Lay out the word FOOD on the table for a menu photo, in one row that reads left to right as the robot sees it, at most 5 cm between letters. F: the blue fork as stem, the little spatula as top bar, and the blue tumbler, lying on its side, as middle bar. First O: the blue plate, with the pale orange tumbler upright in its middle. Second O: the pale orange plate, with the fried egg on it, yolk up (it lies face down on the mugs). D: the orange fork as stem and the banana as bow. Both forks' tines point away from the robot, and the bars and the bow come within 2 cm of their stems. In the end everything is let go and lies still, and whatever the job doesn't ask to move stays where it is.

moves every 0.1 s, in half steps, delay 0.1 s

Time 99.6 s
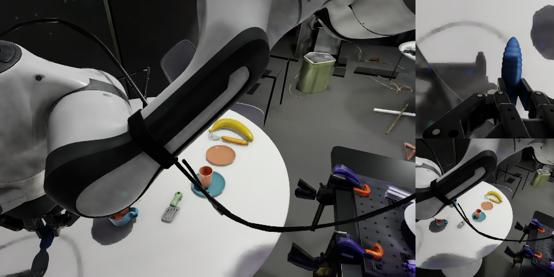C538 R428605311477596513596521517022e554508330

R617506518484584487490
R616514521486590487490
R616514523490594488490
R612508523492596488490
R612506521496596489490
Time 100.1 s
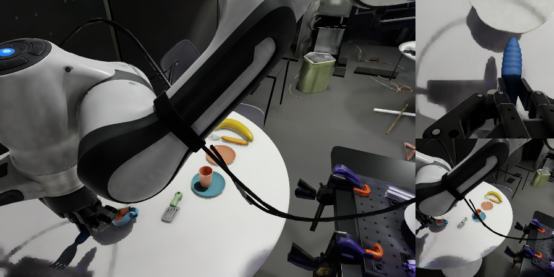C538 R445611315491599512591513460022e559500332

R611504518498596487490
R609504518500596488490
R607504514504596489490
R607504514507596487490
R608504512509596487490
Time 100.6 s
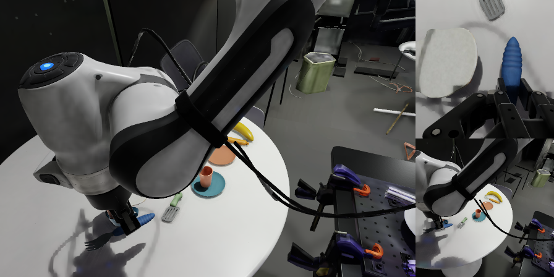C538 R462617320505599511551507414022e562494331

R606504511513596488490
R606504511515594487490
R604508509517592487490
R602510508517590487490
R591524504516574489490
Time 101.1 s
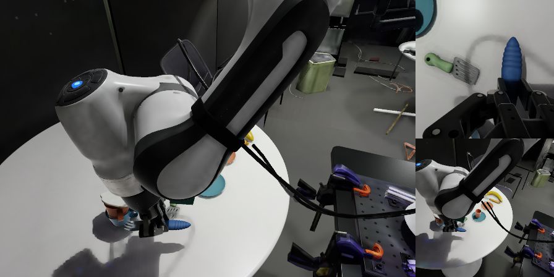C538 R480623325520597511487513402022e564491329

R579534502514558491490
R558542495509536494490
R537546489507520497490
R517540485502510498490
R507534483
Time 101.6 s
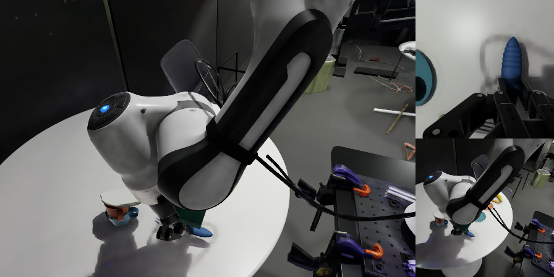C538 R489631327526596511468519407022e564491328

R500522482
R497512483
R495504483
R493498482
R493498482
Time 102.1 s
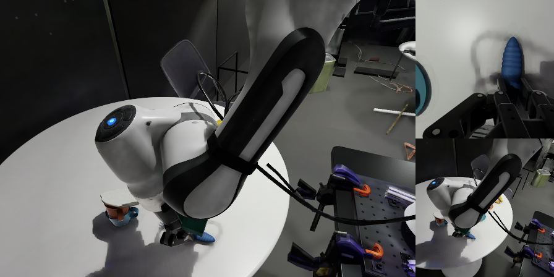C538 R489635326526596511467519408022e563493327

R493498482
R495498485
R496498489
R497498493
hold
hold
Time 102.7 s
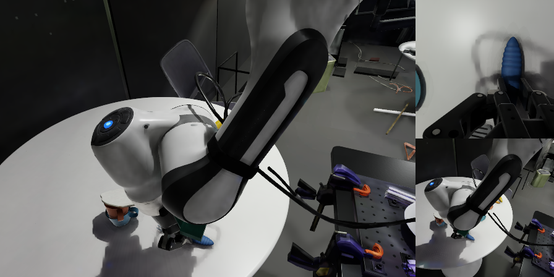C538 R488634325525596511467519408022e563493327

hold
hold
R504500503
R504498503
R502498502
hold
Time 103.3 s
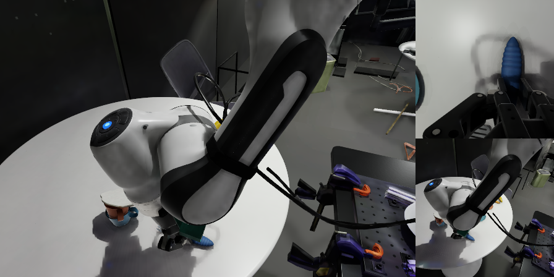C538 R489634325526596511467519408022e563493327

hold
hold
hold
R502500502502498500520
R502500502502498500520
R502500502502500500520
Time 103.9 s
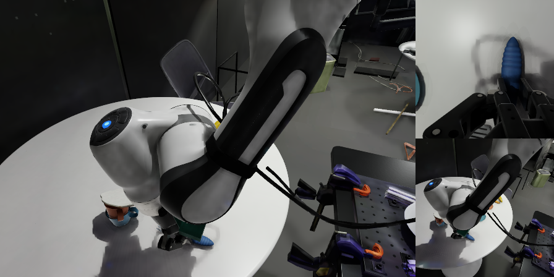C538 R489634325526596511467519408033e563493327

R502500500500500500513
hold
hold
hold
hold
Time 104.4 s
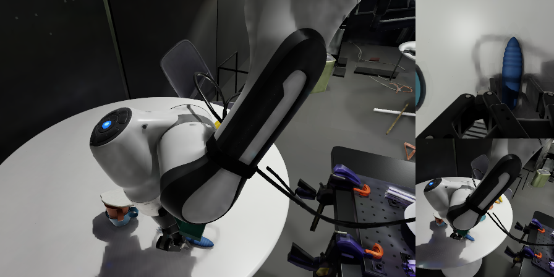C538 R489634325526596511467519408042e563493327

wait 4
R500490500
R498478500
R493442503
R489408506
R483372515
R479348522500500502500
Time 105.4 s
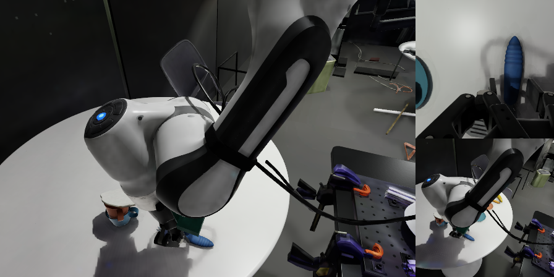C538 R487626326526596512467521408042e565490327

R471364541500500510524
R467386554501502516524
R456434577502506529523
R450470598507508536514
R440498614511508545505
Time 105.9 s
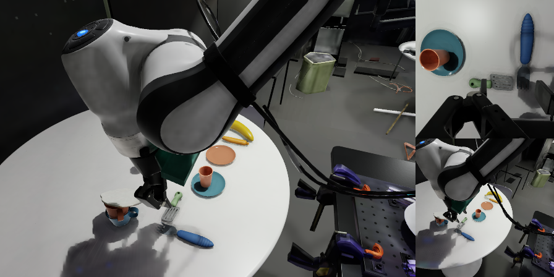C538 R478607337515598515461520410067e572483329

R439510622512508549500
R437512622512510553500
R435508619512510553500
R431506619509512555500
R428508616509510555500
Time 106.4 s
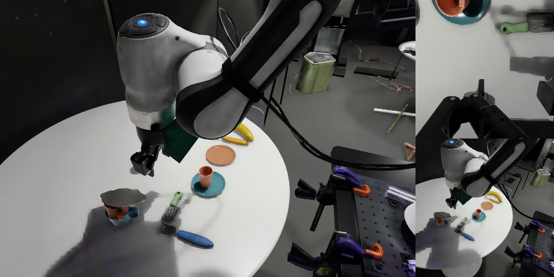C538 R464609364481595524449511415066e572484334

R430520606506510550500
R433532599505508544500
R447538571503504533500
R454538548503502523500
R461524523503500515500
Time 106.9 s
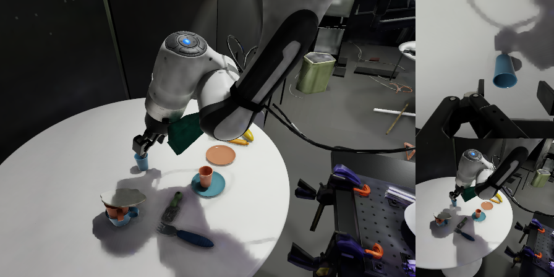C538 R458615380463589527443501418066e568489337

R465508509504498509500
R471496504503498507500
R477490503503498505500
R480490506503498505500
R485492505
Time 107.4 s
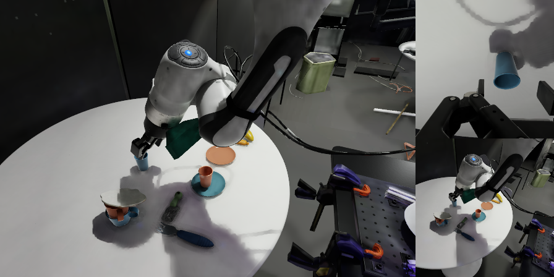C538 R455616380460588527443500418066e566492338

R487496505
R491500504
R496502501
hold
hold
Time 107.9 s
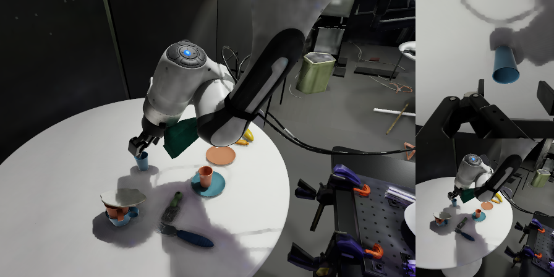C538 R453616381459587528444500417066e565493337

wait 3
R497506504
R493512505
R485530511
R479542514
R478544516
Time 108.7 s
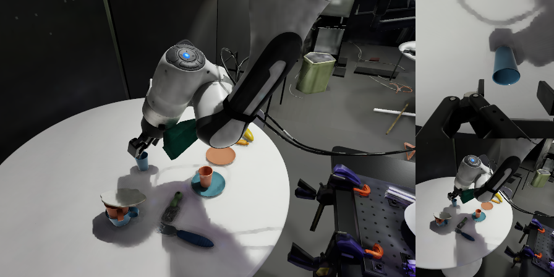C538 R452618381459587528444501417066e563495338

R476544516
R476538516
R479530514
R481524513
R484522511
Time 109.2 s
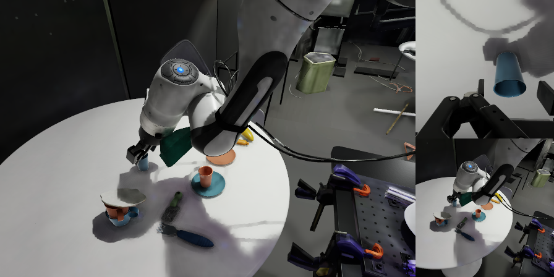C538 R449625384459587529444502417066e560501339

R488516508
R488516508
R489518506
R489516506
R491512504
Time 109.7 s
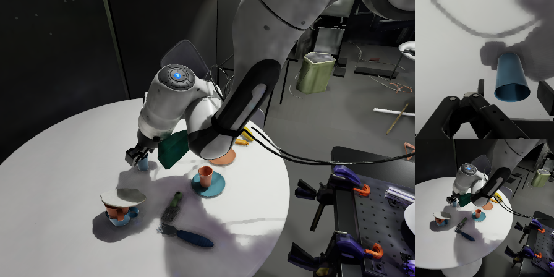C538 R448628385459587529444502417066e558504340

R493508503
R496506501
R498504502
hold
hold
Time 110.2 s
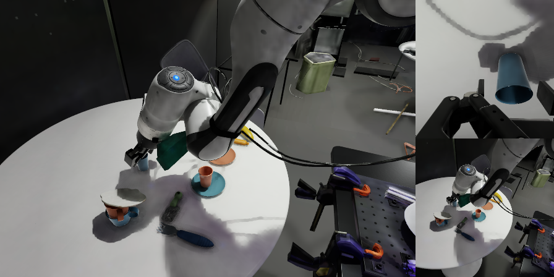C538 R447628385459587529443501418066e558505340

hold
hold
hold
hold
hold
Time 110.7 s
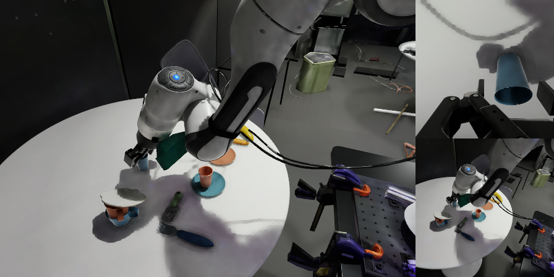C538 R447629385459587528444500417066e558505341

hold
R502500500500500500460
R502500500500500500460
R502500500500502500460
R500500500500500500460
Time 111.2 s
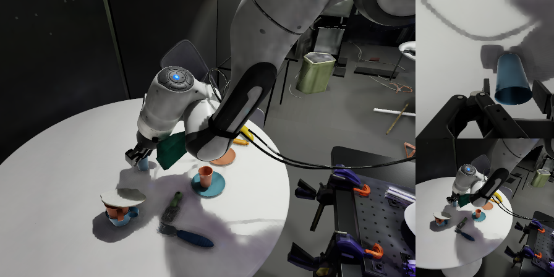C538 R447629385459587528444500417043e558505341

R500500500500500500460
R502500500500500500460
R502500500500500500460
R502500500500500500460
hold
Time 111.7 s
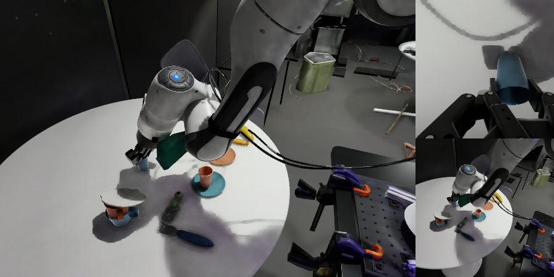C538 R447629385459587528444500417041e558504341

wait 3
R502492498
R502484498
R503458496
R505432495
R513398486502500498490
R525378478503498495490
R544388462514490482490
R559404449522480474490
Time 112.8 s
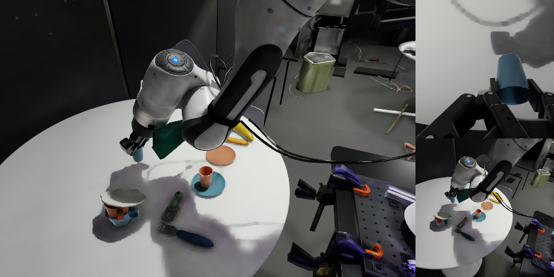C538 R446613383458586529447503415041e562497338

R572438437535466460490
R581466435547456450490
R584484437552450443490
R581492443553448441490
R578490446550446437490
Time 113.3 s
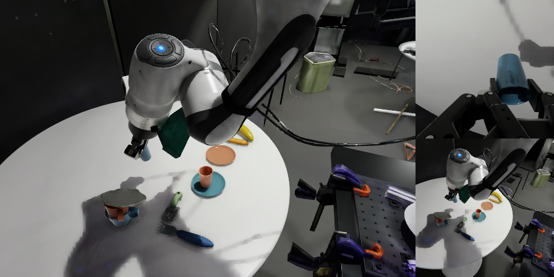C538 R455610370472587540476534409041e567489329

R575486454550446437490
R570482455546446434490
R567480452543446431490
R565478450539446428490
R561476451537446428490
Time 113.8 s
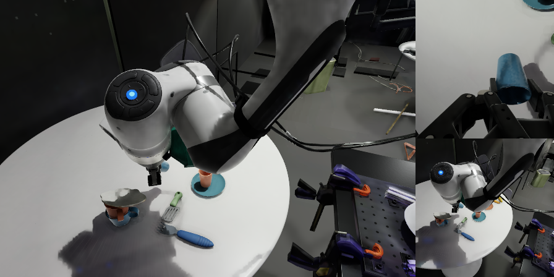C538 R468613358492583555528555421041e567487320

R554476454533448427490
R548476455532450425490
R544478454528452424490
R538484453524454421490
R536492452518458420490
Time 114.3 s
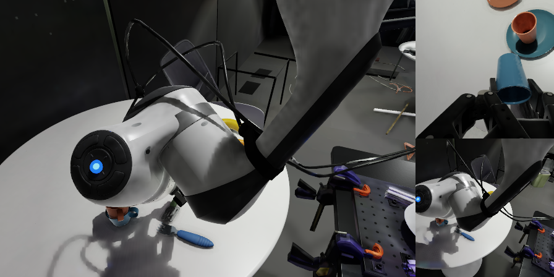C538 R480612346511573568576538447041e566489314

R535498450516462422490
R530522455512472433490
R527542458509480445490
R517570469507488465490
R511588478508496479490
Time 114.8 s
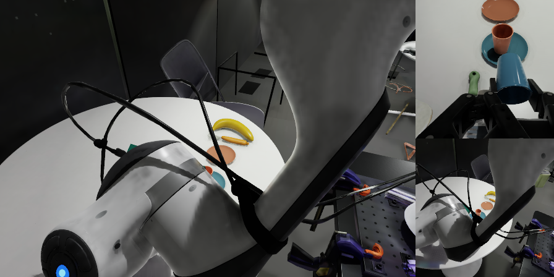C538 R489618336524562574594503467041e561498308

R502582490508500491490
R495570497507502497490
R488544500508504502490
R482524500507504506490
R479508502507504507490
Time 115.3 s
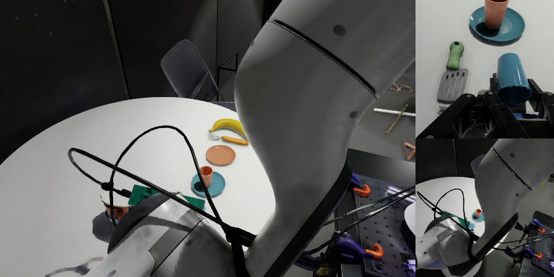C538 R491634335528560575595496468041e556508306

R482498500506504509490
R484494501506504509490
R485494501507504507490
R485494501507504507490
R487494502507504507490
R487494502507502507490
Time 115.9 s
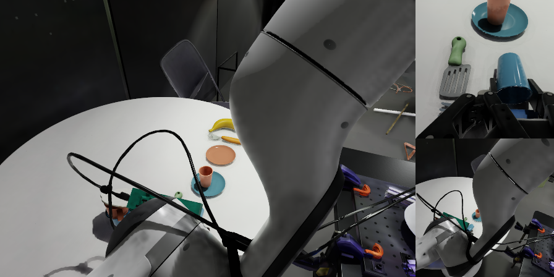C538 R490634334528560575595496468041e555510306

R489494502505502507490
R493494505505502505490
R495494505
R496494507
R499494506
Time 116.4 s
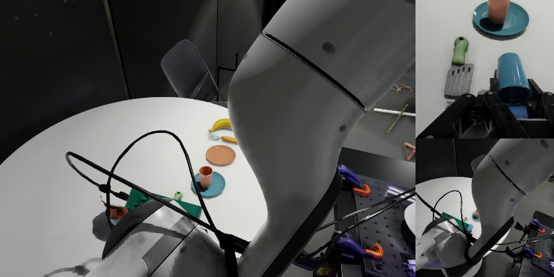C538 R489634334527560576594500466041e555510305

R499494506
R499494504
R499496504
R500496502
hold
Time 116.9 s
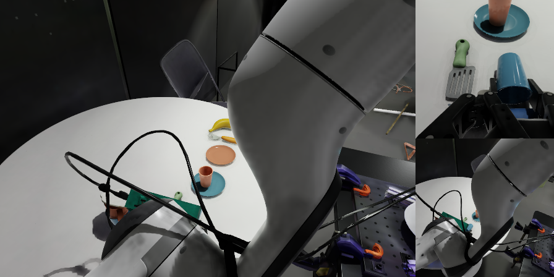C538 R489634335527559576594500466041e555510305

hold
hold
R500498500500500500518
R502498500500500500518
R502498500500500500518
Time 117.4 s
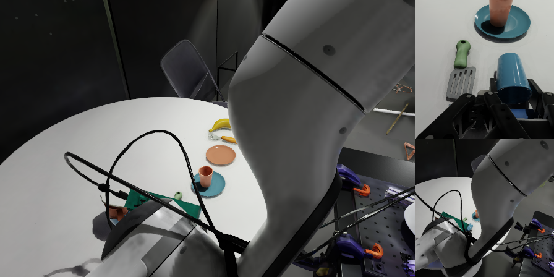C538 R489633335527559576594500467045e555510305

R500500500500500500513
R500500500
R500500500
R500500500
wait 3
R500500500
R500500500
R499490494
R498482489
R493456474
